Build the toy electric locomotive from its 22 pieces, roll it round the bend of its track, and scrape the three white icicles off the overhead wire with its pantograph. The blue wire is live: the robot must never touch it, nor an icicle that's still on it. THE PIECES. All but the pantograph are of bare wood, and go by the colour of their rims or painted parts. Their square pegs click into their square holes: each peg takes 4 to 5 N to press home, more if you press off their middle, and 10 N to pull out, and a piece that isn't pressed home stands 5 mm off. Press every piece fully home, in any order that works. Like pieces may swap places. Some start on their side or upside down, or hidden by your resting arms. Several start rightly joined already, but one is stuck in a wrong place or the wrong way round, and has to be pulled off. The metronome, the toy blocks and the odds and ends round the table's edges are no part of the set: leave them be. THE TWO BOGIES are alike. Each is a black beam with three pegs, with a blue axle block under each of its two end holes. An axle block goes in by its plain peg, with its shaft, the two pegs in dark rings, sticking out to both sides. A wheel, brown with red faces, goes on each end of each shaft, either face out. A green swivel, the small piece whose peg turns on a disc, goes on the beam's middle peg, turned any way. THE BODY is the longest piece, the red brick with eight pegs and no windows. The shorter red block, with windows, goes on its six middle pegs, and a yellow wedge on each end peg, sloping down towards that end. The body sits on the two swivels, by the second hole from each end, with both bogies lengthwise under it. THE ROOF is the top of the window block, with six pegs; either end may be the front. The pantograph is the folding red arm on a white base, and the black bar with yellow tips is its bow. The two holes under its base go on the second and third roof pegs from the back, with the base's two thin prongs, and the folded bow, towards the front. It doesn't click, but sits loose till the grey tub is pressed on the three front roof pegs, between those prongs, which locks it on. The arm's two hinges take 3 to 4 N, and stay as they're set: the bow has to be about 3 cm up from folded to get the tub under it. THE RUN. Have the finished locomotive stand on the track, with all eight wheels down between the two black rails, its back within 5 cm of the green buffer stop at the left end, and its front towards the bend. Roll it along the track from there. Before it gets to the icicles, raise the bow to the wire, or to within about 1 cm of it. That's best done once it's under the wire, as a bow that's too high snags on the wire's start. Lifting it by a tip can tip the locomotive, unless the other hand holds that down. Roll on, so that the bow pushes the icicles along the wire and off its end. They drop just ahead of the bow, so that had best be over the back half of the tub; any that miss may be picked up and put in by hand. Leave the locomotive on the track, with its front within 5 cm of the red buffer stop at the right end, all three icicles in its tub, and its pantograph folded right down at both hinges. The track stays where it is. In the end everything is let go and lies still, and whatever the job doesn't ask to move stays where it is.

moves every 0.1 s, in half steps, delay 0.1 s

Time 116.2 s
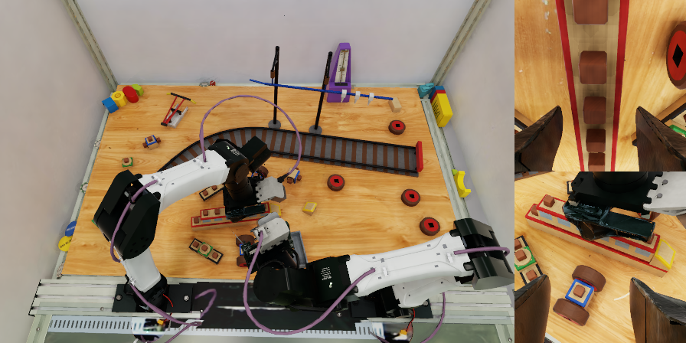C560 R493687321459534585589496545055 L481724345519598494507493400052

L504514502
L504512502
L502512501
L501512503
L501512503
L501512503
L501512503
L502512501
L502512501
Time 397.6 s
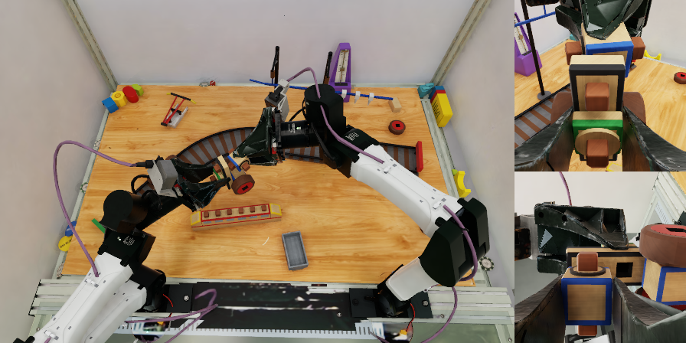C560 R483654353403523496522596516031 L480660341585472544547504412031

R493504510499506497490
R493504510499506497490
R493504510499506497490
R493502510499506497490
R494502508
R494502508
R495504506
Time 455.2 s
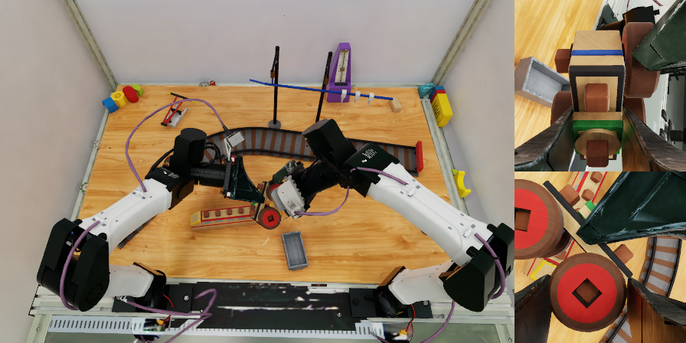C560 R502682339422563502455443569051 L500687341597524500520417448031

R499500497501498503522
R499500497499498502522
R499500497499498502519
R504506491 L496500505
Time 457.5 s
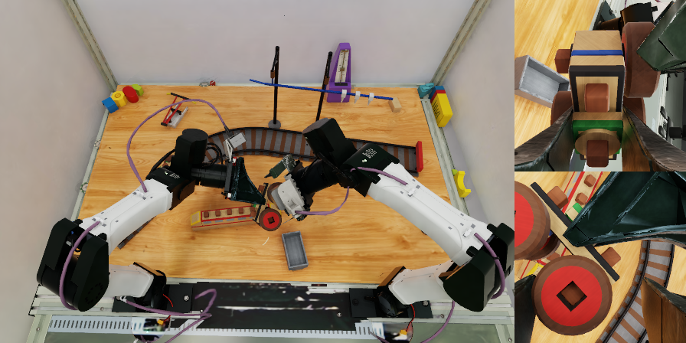C560 R502681340421561502456441567072 L500687340597523498519417447031

R504506495 L496502507
R504506497 L497502505
R504504497 L497502505
R503504499 L496502507
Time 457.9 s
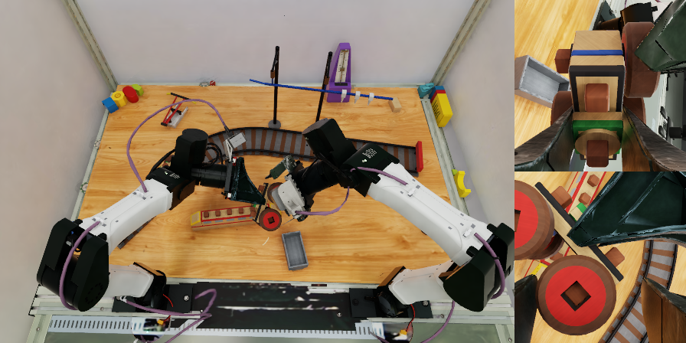C560 R502682339421562502456442568072 L500687340597523498519417447031

R503504499 L496502507
R503504499 L496502507
R503504499 L496502507
R503504499 L496502507
R501504498 L497502505
R513494500 L498502504
R527486500 L498502504
R546468502
R555448501 L498502504
R562436497500510500500
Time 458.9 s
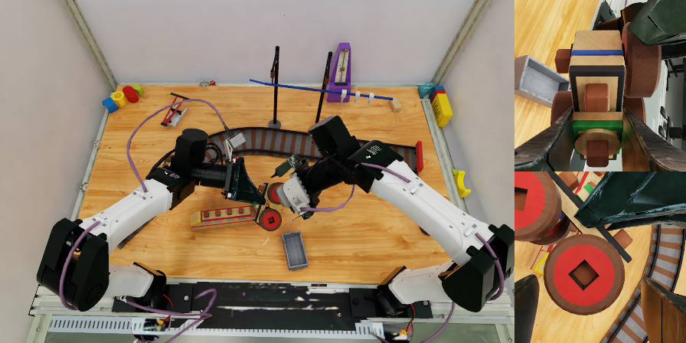C560 R506681341423563502456444570072 L500687340597523498519417447031

R565438490495520497500
R569462483486532493500 L490500502506502501490
R570480485482542491500 L484500501513504500490
R570500490477550489500 L487504498529510501490
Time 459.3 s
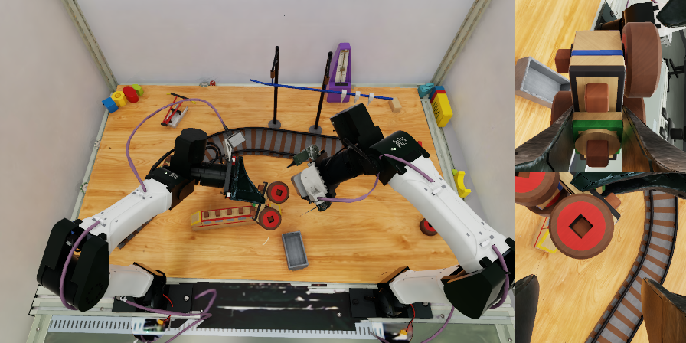C560 R515674341423563507462445574072 L500687341597523499519418446031

R569514496476556486500 L496506494538518499490
R570528499474558485500 L506506487547522499490
R571540501472560484500 L513506486553526497490
R572544502474562485500 L517506488555526498490
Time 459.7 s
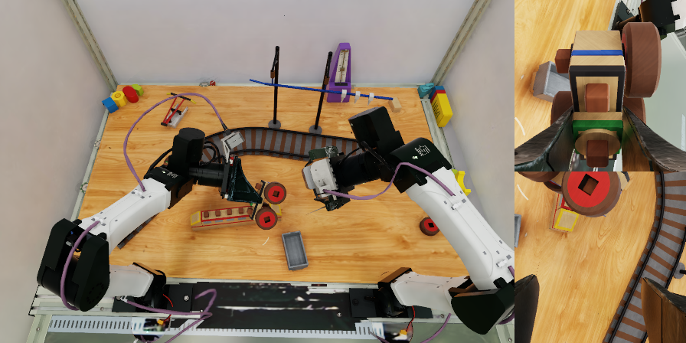C560 R523673341427566518477453585072 L498689342597524499517428433031

R572540504476564486500 L521508488557528497490
R572538504477564489500 L524508492557526497490
R572534507477564489500 L525508494558526495490
R572536507478564491500 L526506497559526493490
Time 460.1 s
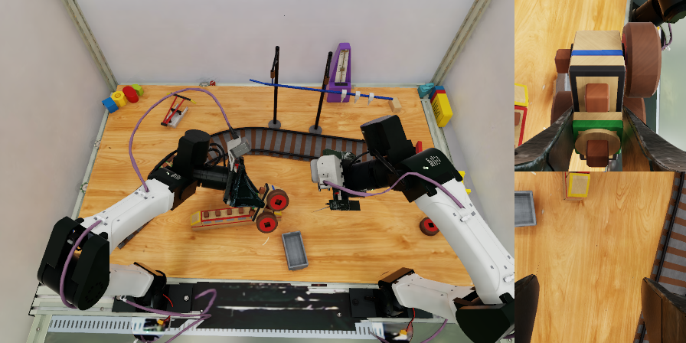C560 R531677342436572528498463593072 L500692340597524493508446416031

R571538506478564491500 L527506500561524494490
R570540503478564491500 L527506500562524492490
R570536503479564492500 L527506500562524492490
R572536504481564493500 L528508502562522492490
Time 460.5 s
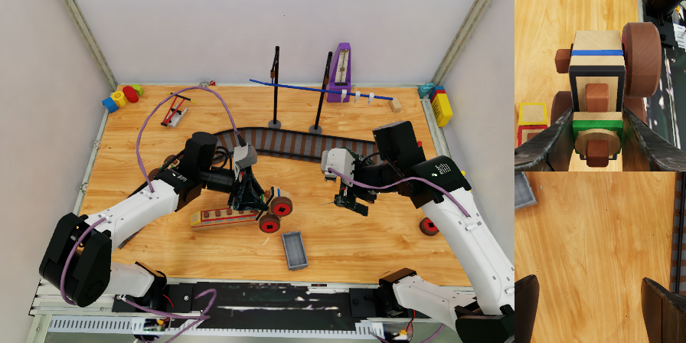C560 R540681343446577536522472593072 L503694339596524488496469405031

R572536502481564493500 L528512502559522493490
R572536502481564493500 L526514502559522493490
R571534501483564494500 L526516502560520492490
R571534501482566496500 L525516503560520492490
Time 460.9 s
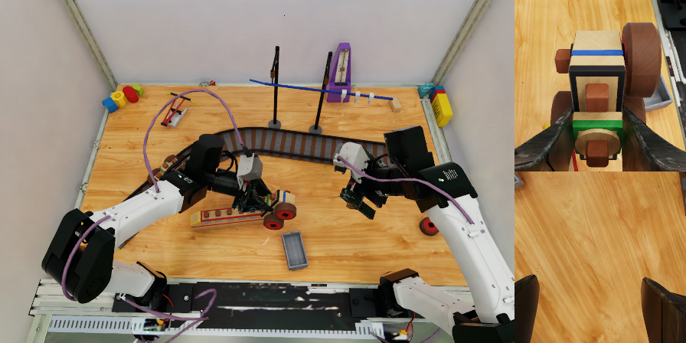C560 R549685345458581542546480586072 L506696339596524483484495401031

R572536500484566497500 L526518502560520492490
R572534500484566497500 L524522501559520493490
R572534500485564495500 L522524500559520493490
R569532500487564496500 L522524500560520492490
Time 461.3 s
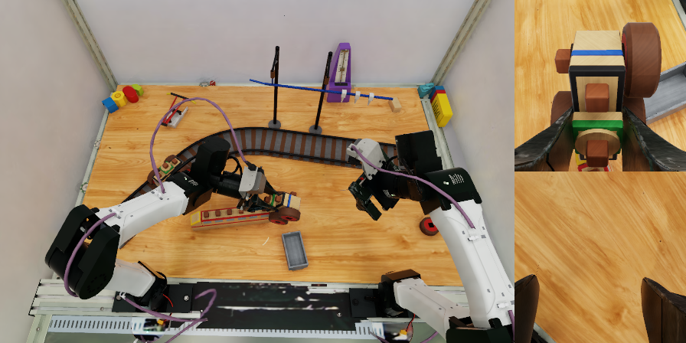C560 R559689345470584545568486572072 L509697340595524480475521406031

R570532499488564496500 L522524500558518491490
R571532497488564496500 L523524498558518491490
R572530500490564497500 L525522499559520489490
R571530501492564498500 L525520499559520489490
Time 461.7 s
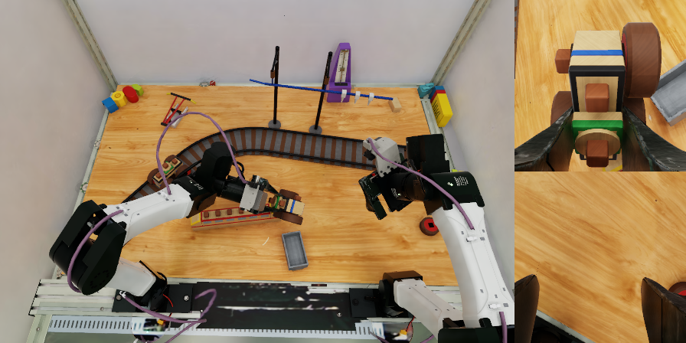C560 R568693346482587545585491551072 L512701340594524476467545417031

R571530501492564498500 L524520501560520487490
R570530503495564497500 L524520496560520487490
R570526508497564496500 L524518496560520487490
R571526510498564495500 L525516494560522487490
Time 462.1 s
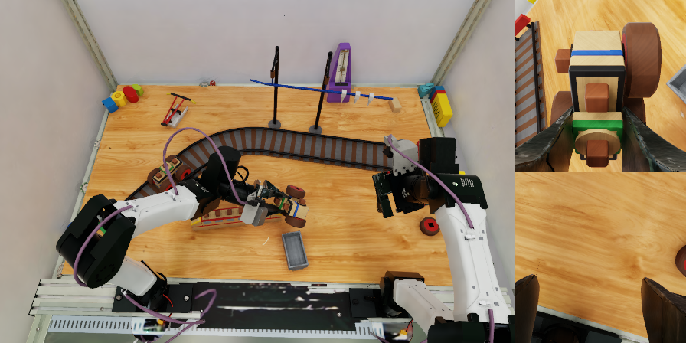C560 R578697345493590543596495527072 L515704341593525474464566435031

R573524511498566495500 L524516496558522486490
R573526511498566495500 L518514495545516491490
R573528509498566495500 L512510495529510494490
R573530509498566495500 L507504490517506497490
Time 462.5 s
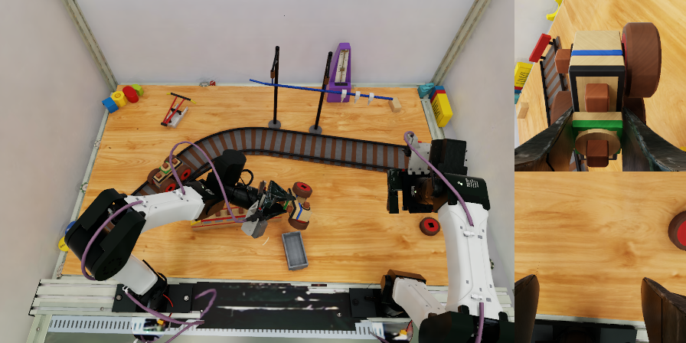C560 R586700345503592540600497499072 L517706342592527472463581455031

R576528508501566494500 L504504491510504498490
R576528508502566492500 L504506491506502501490
R576528508502566492500 L503506490
R576526508502566492500 L503508490
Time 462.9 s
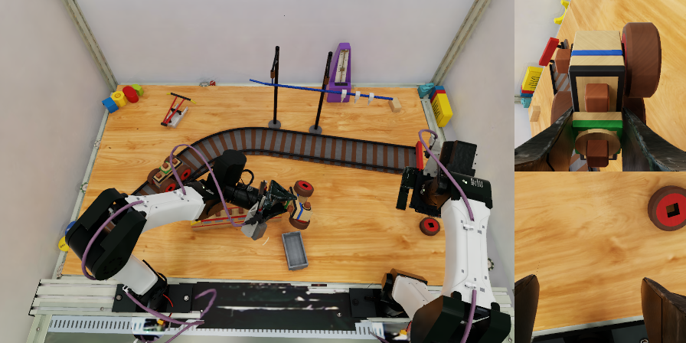C560 R596704345513593535596497472072 L518705342592526472464584459031

R579526508502566492500 L503508490
R580526506503566490500 L503508490
R580528506503566490500 L503508490
R579528503504566488500 L503508490
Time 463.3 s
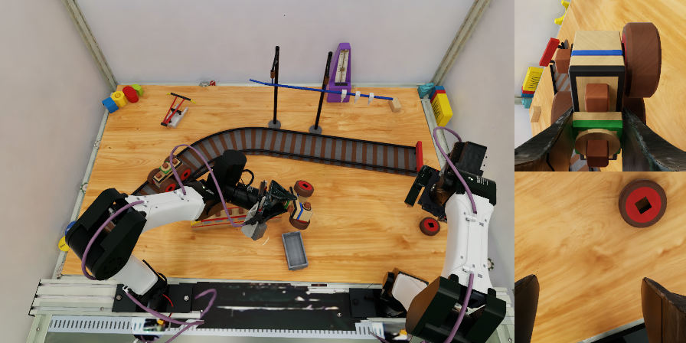C560 R605708345521593529585498447072 L518705342592526472464584460031

R581530504504568488500 L502508492
R581534502503568486500 L499506497
R581538502503568486500
R573544500503560484500
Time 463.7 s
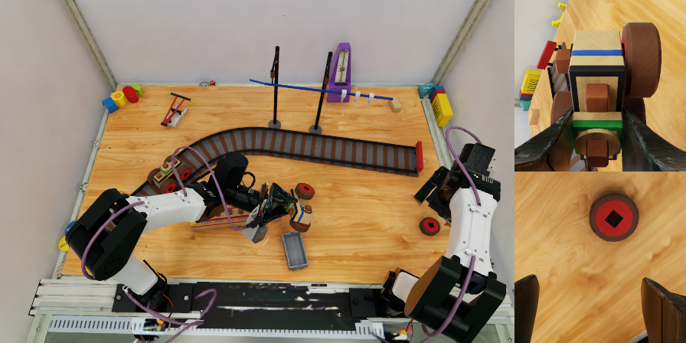C560 R614713344528594522567497426072 L518706341592527471463584461031

R565544499503552484500
R556540499503544484500
R551530501503536484500
R542526501503528484500
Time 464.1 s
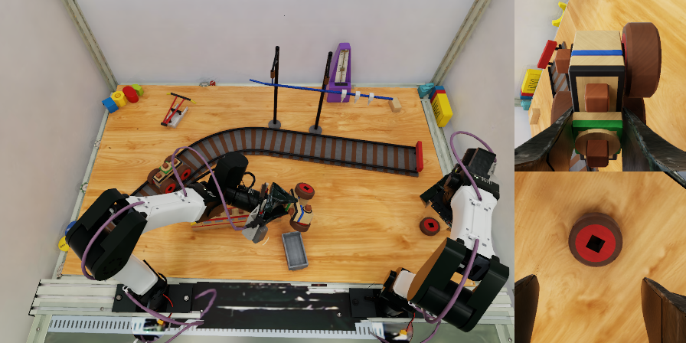C560 R620719344532593515551496414072 L518706341592527471463584461031

R534522499503520484500
R528522498501516485500
R526522497500514487500
R526520497500514487500
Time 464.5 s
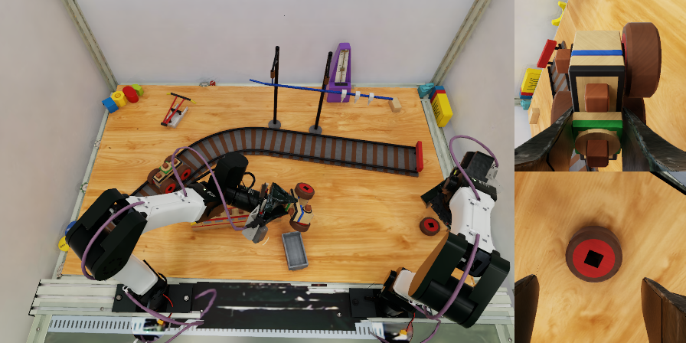C560 R622723344534593515547497412072 L518707341592528472463584461031

R525522494498512486500
R523518494498512486500
R523512494497512487500
R523508494497512487500
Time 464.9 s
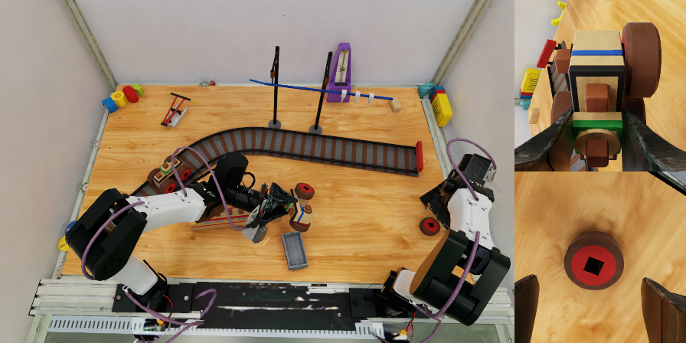C560 R622725344534593515546497411072 L518707341592528472463584461031

R523504494497512487500
R521504493497512487500
R521502493497512487500
R521502493498510486500
R521502493498510486500
R521502493497510487500
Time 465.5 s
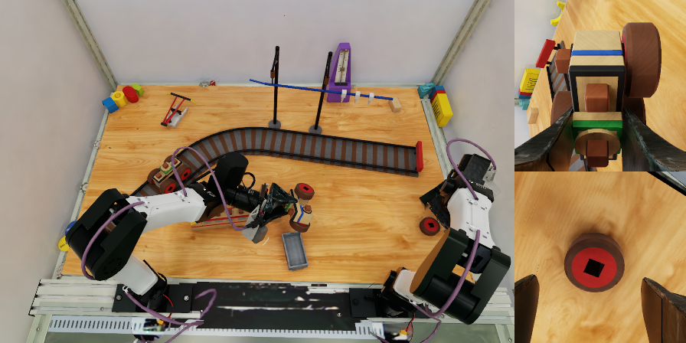C560 R622726345534593515546498411072 L518707341592528471462584461031

R522504491497510487500
R521504490497510487500
R521504490497510487500
R521504490497510487500
R521504490497510487500
R521502490497510487500
R518502491497510487500
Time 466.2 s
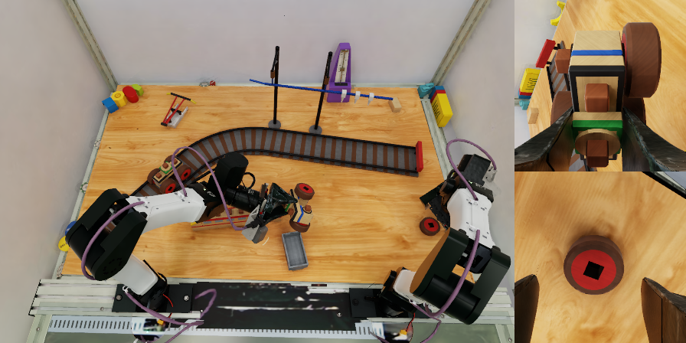C560 R623726344535592515545497411072 L518707341592528471462584461031

R516498495498508490500
R513498497499506493500
R511498496499506493500
R511498496498506495500
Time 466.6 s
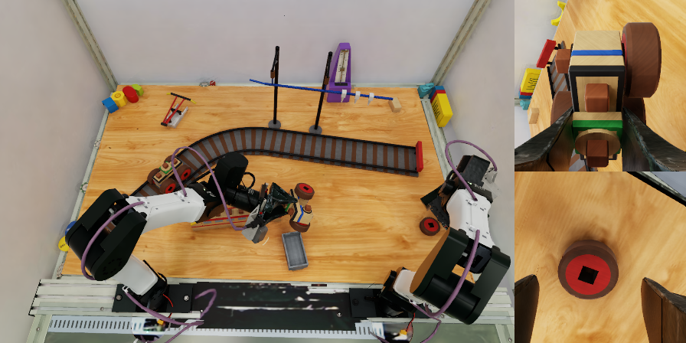C560 R624726344537592514544496410072 L518707341592528471462584461031

R509498495498506495500
R509498495498504495500
R508498497498504495500
R509498495498504495500
R509498495498504495500
R509498495498504495500
R501506498495494502500
R494516499491484509500
R487524500487474518500
R479526503486464524500
R481524506490470520500
R487516509496478512500
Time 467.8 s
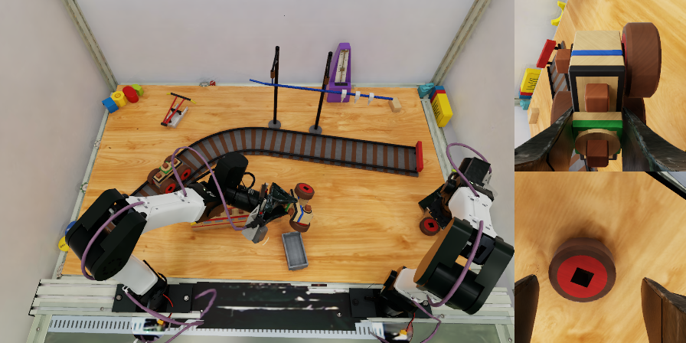C560 R622732343529595510551494414072 L518707341592528471462584461031

R494510513500486504500
R498506513502490501500
R499510511502492501500
R498514508502492501500
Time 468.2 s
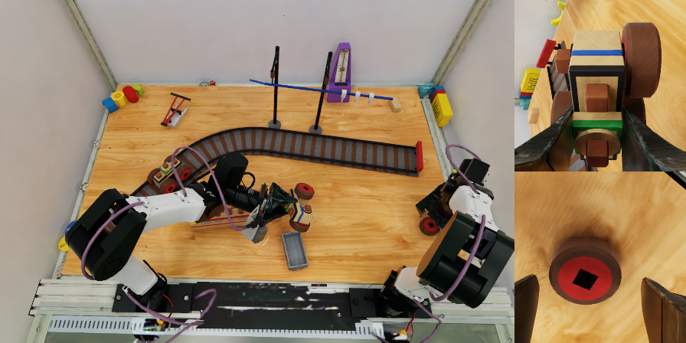C560 R621734343526596510555494417072 L518707341592528471462584461031

R495520506501492503500
R494524504499494502500
R494520504499494502500
R496512505
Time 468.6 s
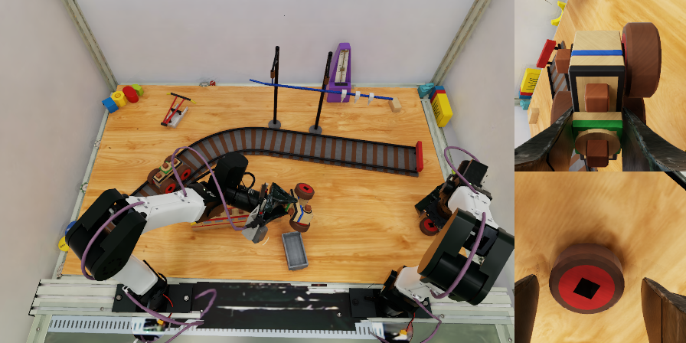C560 R621736344526596511556494417072 L518707341592528471462584461031

R497506505
R496504505
R495504502
R495506502499494502500
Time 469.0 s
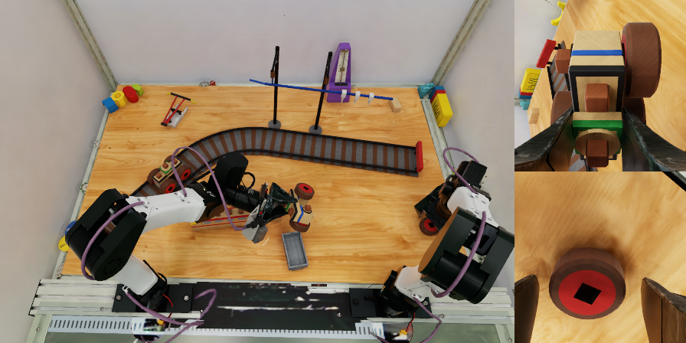C560 R622736344526596511556495417072 L518707341592528471462584461031

R495504502499494502500
R495506502499494502500
R493506501499494502500
R493506501499494502500
R494506499498494504500
R493504501498494504500
R493504501499494502500
R495504502
R495502502
R495502502
R493504501
R496504500
R496504500
R495502502
R493502501
R493504501
R493504501
R493504501
R494502499
R496502500
R496502500499496502467
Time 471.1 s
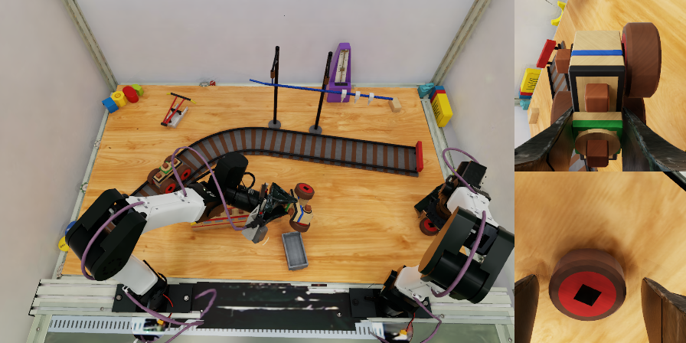C560 R622737344526596511556495417072 L518707341592528471462584461031

R495502502499496502467
R495502502499496502476
R495502502499496502489
R495502502499496502489
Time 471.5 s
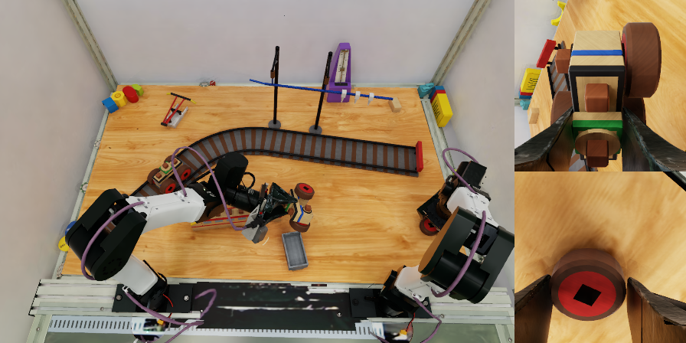C560 R622737344526596511556494417051 L518707341592528471462584461031

R496502500499496502489
R496502500
hold
R496502500
R496502500
R496502500
R496502500
R496502500
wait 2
R498486499
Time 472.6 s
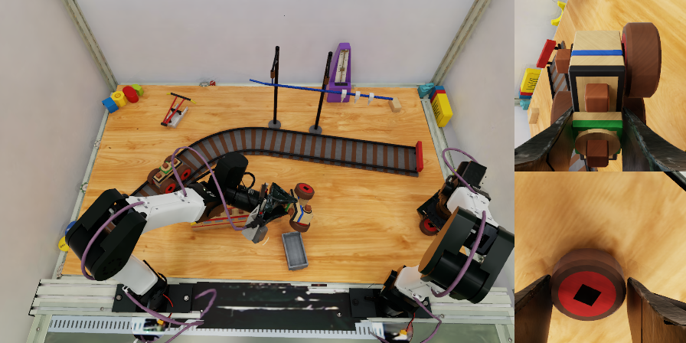C560 R622737344526596512557494418051 L518707341592528471462584461031

R498472499
R492448498501498503490
R487424498501494503490
R467400504506482505490
R443388508512470508490
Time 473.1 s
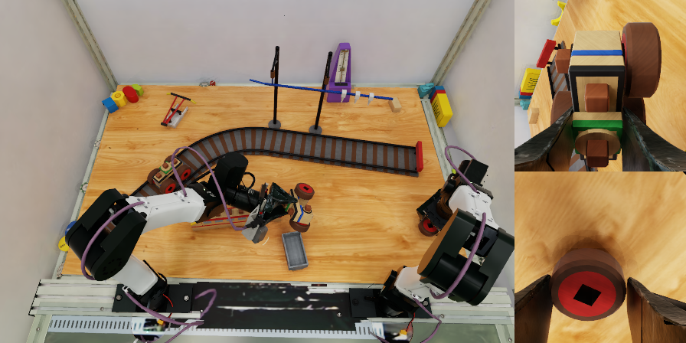C560 R620733343523597511559495419051 L518707341592528471462584461031

R416398503511458514490
R400410495509454518490
R400424491506452521490
R402430490506454521490
